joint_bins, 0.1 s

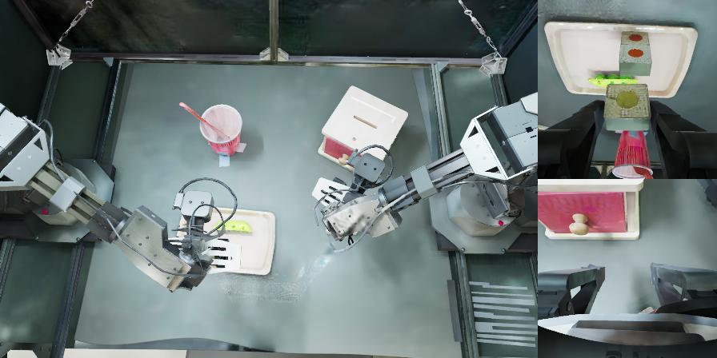R joints 16 13 27 -28 83 150, 19 -193 74, 58 -32 -75, -49 -87 -2, 45. L joints -31 13 5 21 82 -125, -130 113 140, 40 -4 -91, 3 100 -3, 37. Camera -317 -21 955, 38 2 -92, 3 -100 -1

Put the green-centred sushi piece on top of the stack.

128 128 128 128 128 128 192 128 128 128 128 128 128 0
